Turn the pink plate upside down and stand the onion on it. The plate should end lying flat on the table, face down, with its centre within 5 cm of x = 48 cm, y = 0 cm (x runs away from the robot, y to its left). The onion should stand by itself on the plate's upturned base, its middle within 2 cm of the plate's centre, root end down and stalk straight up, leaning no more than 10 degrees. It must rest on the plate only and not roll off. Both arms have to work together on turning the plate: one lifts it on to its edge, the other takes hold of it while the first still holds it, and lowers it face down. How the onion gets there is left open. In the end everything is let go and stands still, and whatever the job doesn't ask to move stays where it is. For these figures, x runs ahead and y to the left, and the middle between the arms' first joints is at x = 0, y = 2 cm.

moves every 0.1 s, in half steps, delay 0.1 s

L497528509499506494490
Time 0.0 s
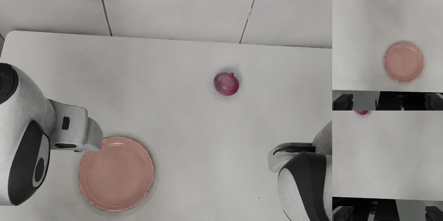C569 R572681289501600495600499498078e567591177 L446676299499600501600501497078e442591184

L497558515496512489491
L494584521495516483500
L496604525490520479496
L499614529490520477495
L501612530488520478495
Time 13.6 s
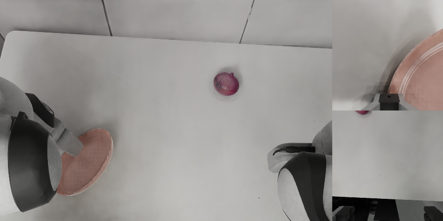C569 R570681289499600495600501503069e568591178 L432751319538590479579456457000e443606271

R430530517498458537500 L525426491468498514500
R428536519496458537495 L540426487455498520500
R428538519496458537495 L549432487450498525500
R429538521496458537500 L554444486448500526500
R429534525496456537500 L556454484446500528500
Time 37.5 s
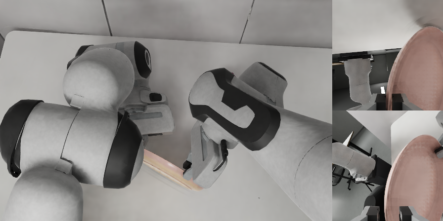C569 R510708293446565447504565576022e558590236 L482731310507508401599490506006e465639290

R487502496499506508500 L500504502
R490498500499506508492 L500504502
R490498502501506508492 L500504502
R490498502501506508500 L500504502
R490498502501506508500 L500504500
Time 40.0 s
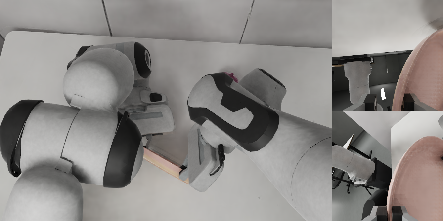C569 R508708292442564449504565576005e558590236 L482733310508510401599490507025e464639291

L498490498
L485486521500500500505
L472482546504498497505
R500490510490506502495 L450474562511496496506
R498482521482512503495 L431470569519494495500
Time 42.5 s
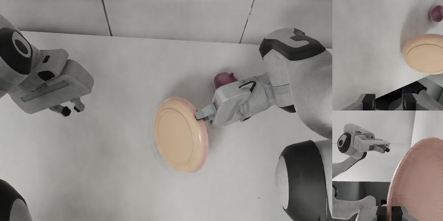C569 R519708327408494461495600498005e563617273 L446701327553579470584446505029e441592249

R516538523495494507495 L504484479515498493500
R507526519498494502495 L508492486509500496500
R509520515506494487508 L506498491508500497500
R512518512511492472500 L507498493506502497500
R511520506509492472500 L507496493
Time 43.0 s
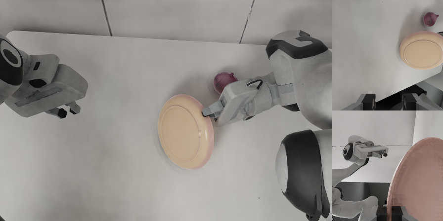C569 R522711330408495462495600499005e565622277 L446700326555580474583444503029e440589243

R514516501512492463500 L505492493
R514516500513492457500 L503492495
R511518494511492459500 L502494498
R513516492511494457514
R514516487510494454500
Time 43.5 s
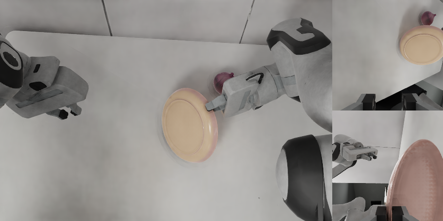C569 R524711334409515462512599510010e563617273 L447699325555580475582443501029e440589241

R514516485507494458496
R509510482503494471489
R505508481498496480500
R507516481495496485500
R507520481496496487500
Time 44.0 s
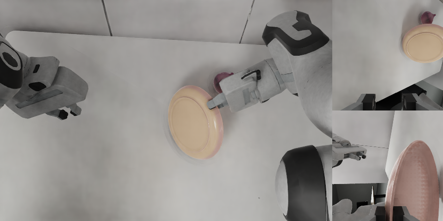C569 R525711334411529464525596515007e561612269 L447699325555580476582443502029e440589241

R505522483494494487500
R505522483496494487500
R501520486496494489500
R498518488497496492500
R498518490497498492500
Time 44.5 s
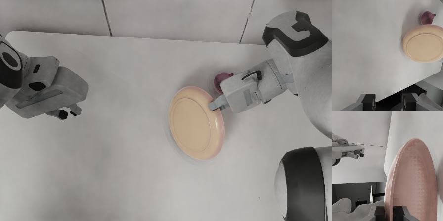C569 R526711333413531462527595514008e561612269 L447699325555580476582443502029e440589241

R500518490497498494500
R501518492497498494500
R501520492
R501518492
R488500490497500496500
R476480488496500499500
R453472478499500494500
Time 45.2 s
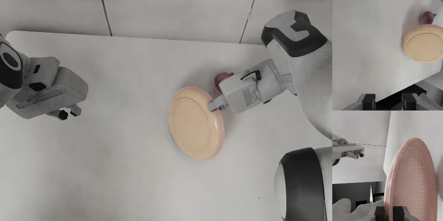C569 R525710333413531462528595513008e560610267 L447699324555580475583444502029e440589241

R434464471502500489500
R425464467507500481493
R425468465510500478493
R437470467511500480493
R452476470509500482493
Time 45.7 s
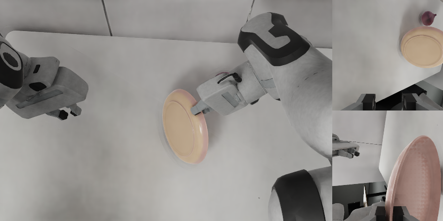C569 R513708328418544463540590518007e556604260 L447699325555580475583444502029e440589242

R466480478507502484493
R474484482506502487493
R477486486504502489493
R480486489503500493493
R480488491503500493493
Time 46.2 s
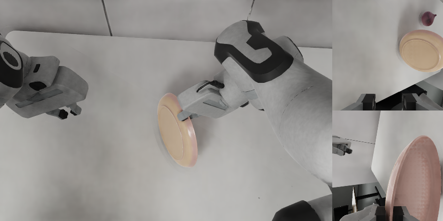C569 R508707325423554466549584522007e554599253 L447699325555580475583444502029e440589242

R480490491501500494493
R480492491503500493493
R482492491
R484494493
R489494496
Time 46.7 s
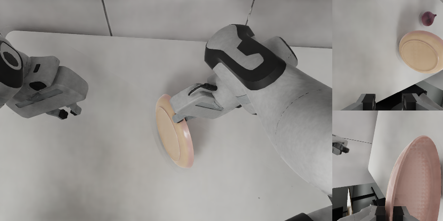C569 R505707324425558468552582524007e553598251 L447699325555580475583444502029e440589242

R493494497
R494494499
R494494499
R494494499
R494494499
R496494499
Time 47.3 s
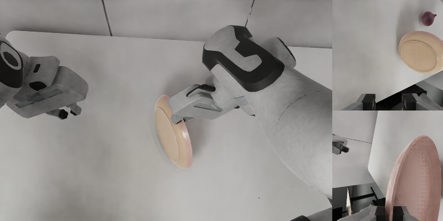C569 R505707323425558467553582523007e553598250 L447699325555580475583444502029e440589242

R500494500
R502494502
R505494503
R503496504
R502496502
hold
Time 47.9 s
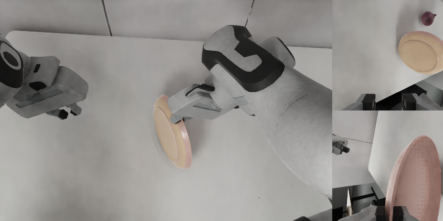C569 R505706324425557467553582523007e553598250 L447699325555580475583444502029e440589242

hold
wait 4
R495502497504500489493
R491502495509500480493
R485504495514500473493
R478504492515502471493
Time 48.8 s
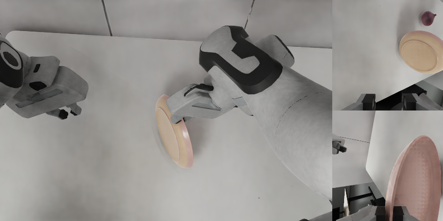C569 R505707324429563468558577525007e553597249 L447699325555580475583444502029e440589242

R480502489512502478493
R488504490508502486493
R497504492505500493493
R503506495
R504508497
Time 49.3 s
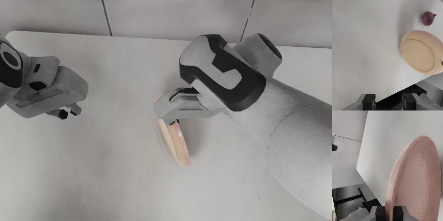C569 R502706323435571471564571529007e553595245 L447699325555580475583444502029e440589242

R504506499502502498514
R502504500
hold
R500502498500500500489
R500502498500500500489
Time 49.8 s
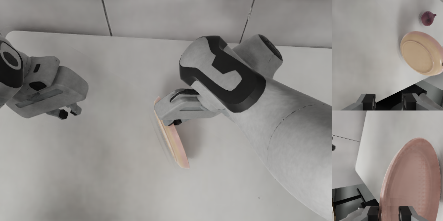C569 R502706323435571472565570529012e553595245 L447699325555580475583444502029e440589242

R502508500
R506518499
R502514502
R497508507
R495504507502498500509
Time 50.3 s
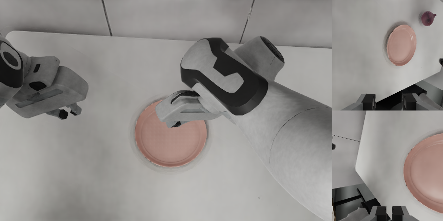C569 R503707321436571472566570528006e553595244 L447699325555580475583444502029e440589242

R494502509502498500509
R494500509502498502505
R495500509
R497500509
R499500506
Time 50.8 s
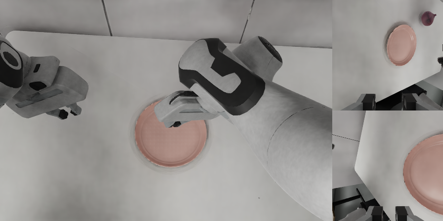C569 R502707322436572472566570529013e552595245 L447699325555580475583444502029e440589242

hold
hold
hold
hold
hold
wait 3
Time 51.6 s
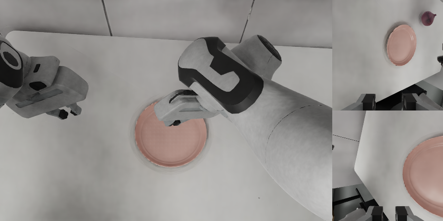C569 R502707323436572472565570530013e552595245 L447699325555580475583444502029e440589242

R505494491503492506500 L518522509504506501500
R509492484506482509500 L534544520509512503500
R514490477510476512500 L550564530511516504500
R518490474510472512507 L560582538513518506500
R519488470512470512507 L562590542514520508500
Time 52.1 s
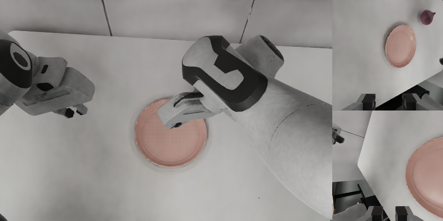C569 R503707321434569468557572539016e553595245 L452704327553581476583444494029e442590246

R521488468512470510505 L559588544514522508500
R522488464514468510500 L557586547513522506500
R524488461514468508500 L557584547513522506500
R524486461514468508500 L555582547515520505500
R525484459514468508507 L555582547515520505500
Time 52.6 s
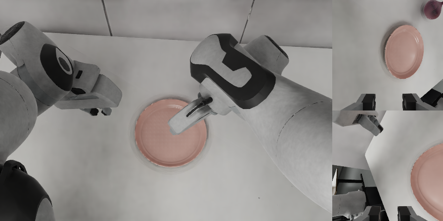C569 R506706317435565461541573554018e554595246 L463718333547585475583448479029e447596257

R525482457514468510507 L557582547515520505500
R524480455514468510505 L557582547515520505500
R525480457514470508500 L555578545515520505500
R523482457511474506500 L548570542513518506500
R521484460509476505500 L541560537513514504500
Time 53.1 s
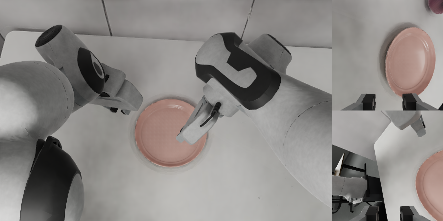C569 R508704313437563454524572566023e555595246 L473731340541588476581453465029e451602266

R518486462509480503500 L534550532511512502500
R516488465509484503500 L527540528511510502500
R514488467506486501500 L523532524509508503500
R515490469506490499500 L518526519509506503500
R516488467506486501507 L513518516506504501500
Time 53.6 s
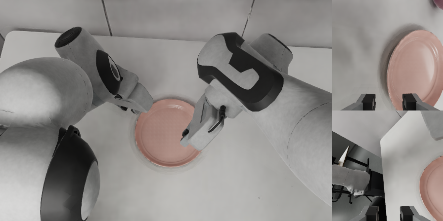C569 R510703311439562451515570570023e556594245 L477738343539589477579455459029e454607271

R518488464509482503507 L510514512
R520486462509480503505 L508510511
R521486460509480505500 L508508509
R520486462509480503500 L508508509
R516488467506486501500 L507508507
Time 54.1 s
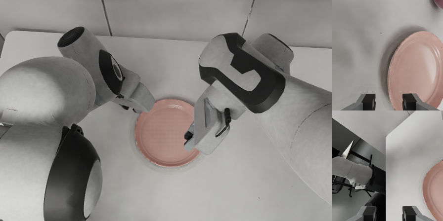C569 R512703309441561448504567574028e556594244 L478738344539589478579455458029e455608272

R511490472506492497500 L505508505
R510492474503494495500 L502506502
R510492474503496495500
R510492476503496495500
R509492480
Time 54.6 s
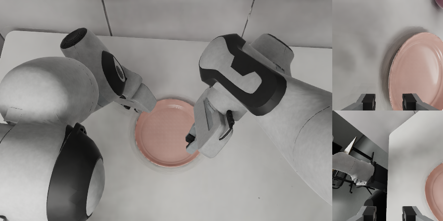C569 R512702306442561446501567575028e557593243 L478740344539590479579456457029e455609273

R506494487
R503498493
hold
R498504502
R499504504
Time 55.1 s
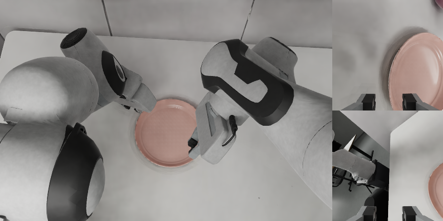C569 R513701304443563447501565576028e559592240 L478740345539590479579456457029e455609273

R499504504
R499504504
R499504504
R499504504
R499504504
R499504504
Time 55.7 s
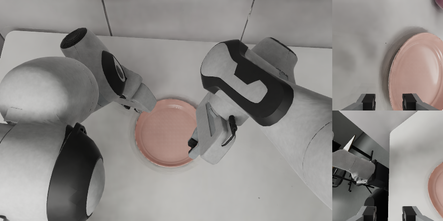C569 R513701304443563447502565576028e559592240 L478740345539590479579456457029e455609273

R499504504
R499504504
R499502504
R499502504
R499500504
R499500506
R499500504
hold
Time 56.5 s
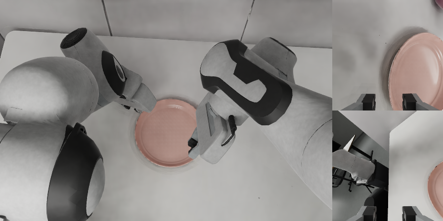C569 R513701305443563447502565576028e558592241 L478740345539590479579456457029e455609273

hold
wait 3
L507516495
L514530489
L520540486
L520542486
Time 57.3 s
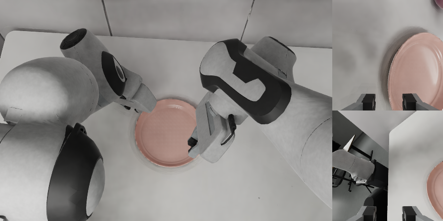C569 R513701305443563447502565576028e558592241 L479740344539590479579455457029e455609273

L519546491500500502495
L517546495500502502495
L516544497
L516542497
L516538499
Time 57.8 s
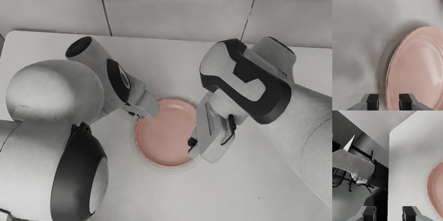C569 R513701305443563447502566576028e558592241 L481745342539590479579456457022e456610274

L516538501
L516536501
L514534501500500502496
L513530504
L511526504500500502495
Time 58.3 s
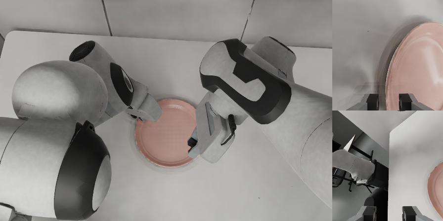C569 R513701305443563447502566575028e558592241 L482748341539590479579456458015e457612276

L511524506
L511522506
L511522506
L509520506
L507514507
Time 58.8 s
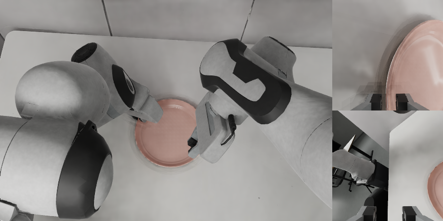C569 R513701305443563447502566575028e558592241 L483749340538590479579456457015e457613276

L505508507
L501502506
L501498504
L500500500
hold
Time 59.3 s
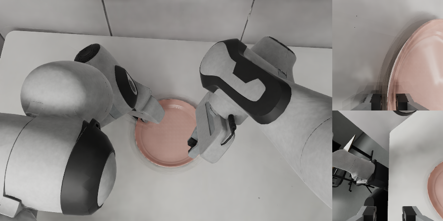C569 R513701305443563447502566575028e558592241 L483751341538590479579457457015e458614277

hold
L499498496
L497496496
L497494494
L497494494
L497492492
L497490492
L496488491
L494486491
L494486491
L496484491
L496482491
L494482491500500500496
L496482491
L496482491
L494484491
L494484489
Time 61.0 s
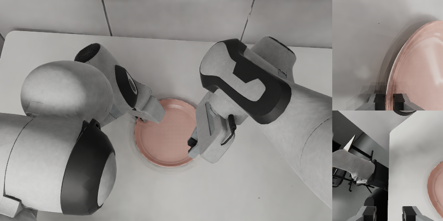C569 R513701305443563447502566576028e558592241 L484751341538590479579457457009e458614277

L494484489
L494486489500500500491
L494488489500500500491
L494490491500500500494
L495496493500500500495
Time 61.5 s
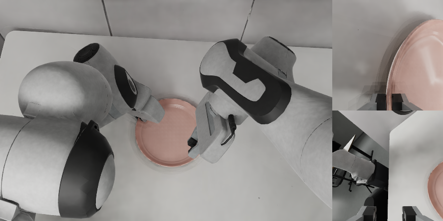C569 R513701305443563447502566576028e558592241 L483749340538590479579457457006e457613276

L495498497500500500495
hold
L498502502
L501504504
L501504504
L501504504
L501504504
L501504504
L501502504
L501502504
L501502504
L501502504
L501502504
L501502504
L501502504
L500504502
L500504502
L500504502
L500504502
L500504502
L500504502
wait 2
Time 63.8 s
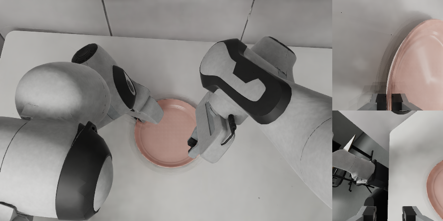C569 R513701305443563447502565576028e558592241 L483748340538590479579457457005e457612276

hold
hold
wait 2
L502502498500500500514
L502506498
L502510498500500500506
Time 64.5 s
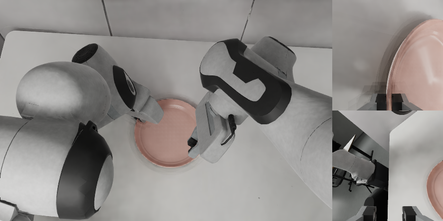C569 R513701305443563447502565576028e558592241 L483749340538590479579457457019e457612276

L502512500500500500493
L502510500
L502506500500500498505
L504504499
hold
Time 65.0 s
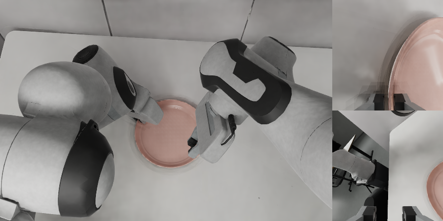C569 R513701305443563447502565576028e558592241 L483750340538590479579457457010e457613277

hold
hold
hold
hold
hold
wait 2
